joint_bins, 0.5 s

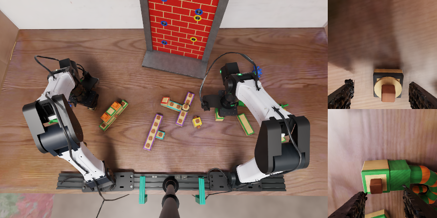R joints 8 97 63 -57 -1 -82, 281 -215 64, -3 0 -100, 100 -3 -3, 36. L joints 17 111 73 -52 1 36, 333 360 33, 2 1 -100, -31 -95 -2, 52. Camera 0 21 873, 34 1 -94, 0 -100 -1

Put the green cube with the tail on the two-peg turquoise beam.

128 131 125 133 128 129 96 129 131 125 134 129 129 145
